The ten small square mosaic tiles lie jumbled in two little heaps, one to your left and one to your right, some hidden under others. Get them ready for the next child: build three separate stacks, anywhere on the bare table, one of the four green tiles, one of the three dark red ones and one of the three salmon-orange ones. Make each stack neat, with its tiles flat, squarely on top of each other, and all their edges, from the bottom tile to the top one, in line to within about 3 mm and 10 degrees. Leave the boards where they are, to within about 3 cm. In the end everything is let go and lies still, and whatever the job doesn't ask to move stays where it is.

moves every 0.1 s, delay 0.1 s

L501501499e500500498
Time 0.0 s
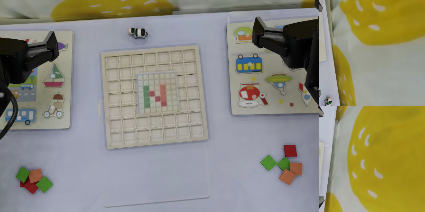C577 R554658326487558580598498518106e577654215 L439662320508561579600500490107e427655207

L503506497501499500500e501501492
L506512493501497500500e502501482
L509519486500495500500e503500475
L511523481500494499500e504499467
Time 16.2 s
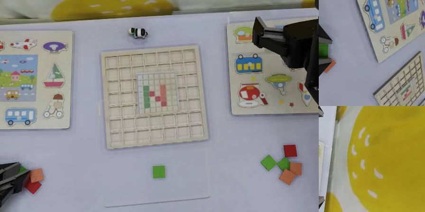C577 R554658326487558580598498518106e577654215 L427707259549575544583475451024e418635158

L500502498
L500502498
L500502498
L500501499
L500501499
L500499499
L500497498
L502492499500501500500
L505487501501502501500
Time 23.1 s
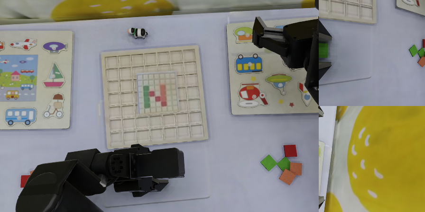C577 R554658326487558580598498518106e577654215 L500704259550586503506500400035e414651201

L500489501
L500497501
hold
hold
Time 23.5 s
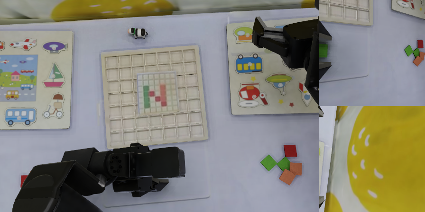C577 R554658326487558580598498518106e577654215 L500701259550586503506500400035e413651202

hold
L498500501e500500499
L495500503500499499500e500500495
L491500506499497498500e499499490
L486501508498496497500e499499486
L480502510498496496500e498498482
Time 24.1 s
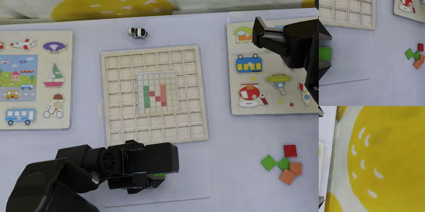C577 R554658326487558580598498518106e577654215 L497700261552585503508499400035e413650199

L472503510498495497500e498496478
L465504509499494497500e497495474
L459504508499494497500e497493472
L450506505499494499500e496491471
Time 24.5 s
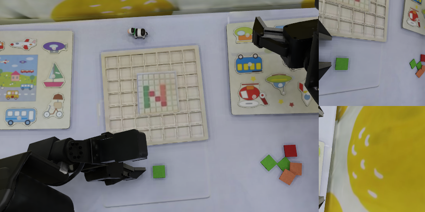C577 R554658326487558580598498518106e577654215 L486701265556583505513497401035e412648191

L444505501499493500500e495489470
L440505496499493500500e495487469
L437503493500494502500e495485469
L436502488500495503500e495484471
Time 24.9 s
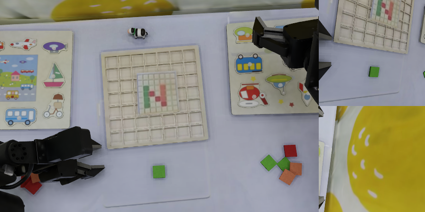C577 R554658326487558580598498518106e577654215 L467702265557582509520497402035e410645180

L439500485500496503500e496483473
L443499484500496505500e496484476
L450497484500497505500e496485479
L459496485500498503500e497487483
